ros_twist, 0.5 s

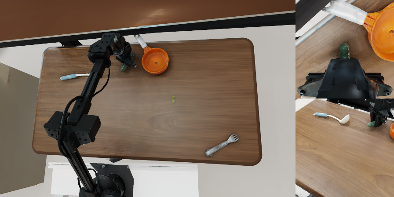R 412 -44 25, -3 -1 -100, -58 -82 3, 17. Camera 147 -254 711, 19 19 -96, 2 -98 -19

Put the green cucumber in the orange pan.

twist: {linear: {x: -0.005, y: -0.074, z: 0.048}, angular: {x: 0.01, y: 0.02, z: 0.61}}
gripper: {position: 0.000}
